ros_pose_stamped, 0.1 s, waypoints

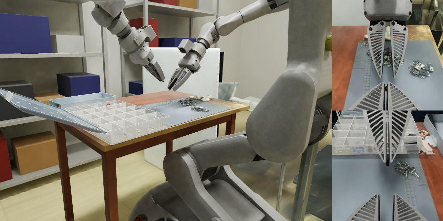R 526 -33 91, 0 71 -70, 100 0 0, 22. L 529 32 135, 1 -70 -71, -100 -1 -1, 3. Camera -235 683 260, 72 -64 -26, -66 -75 1
right_pose: {position: {x: 0.5263, y: -0.0326, z: 0.0905}, orientation: {x: -0.653, y: -0.653, z: -0.273, w: 0.271}}
right_gripper: {position: 0.0222}
left_pose: {position: {x: 0.5286, y: 0.0321, z: 0.1350}, orientation: {x: 0.656, y: -0.653, z: 0.270, w: 0.265}}
left_gripper: {position: 0.0030}

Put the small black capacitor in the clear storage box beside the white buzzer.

right_pose: {position: {x: 0.5260, y: -0.0323, z: 0.0907}, orientation: {x: -0.653, y: -0.653, z: -0.272, w: 0.271}}
right_gripper: {position: 0.0236}
left_pose: {position: {x: 0.5270, y: 0.0311, z: 0.1389}, orientation: {x: 0.654, y: -0.654, z: 0.271, w: 0.266}}
left_gripper: {position: 0.0000}
